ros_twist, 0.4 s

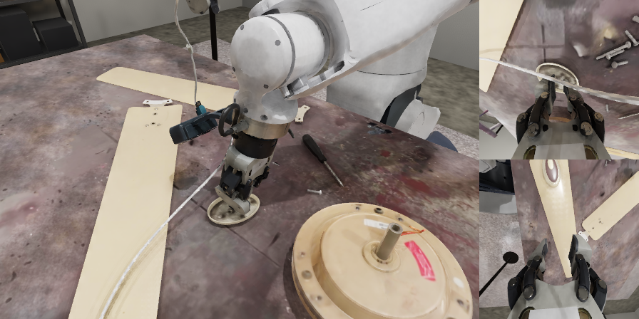R 349 -253 201, 7 41 -91, 97 16 15, 41. L 593 113 24, 18 -12 -98, -97 -18 -16, 13. Camera 806 355 384, -51 -57 -65, -74 67 0

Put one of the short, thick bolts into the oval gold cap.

right_twist: {linear: {x: 0.000, y: 0.000, z: 0.000}, angular: {x: 0.00, y: 0.00, z: 0.00}}
right_gripper: {position: 0.042}
left_twist: {linear: {x: -0.020, y: -0.025, z: 0.049}, angular: {x: 0.02, y: 0.05, z: -0.06}}
left_gripper: {position: 0.015}
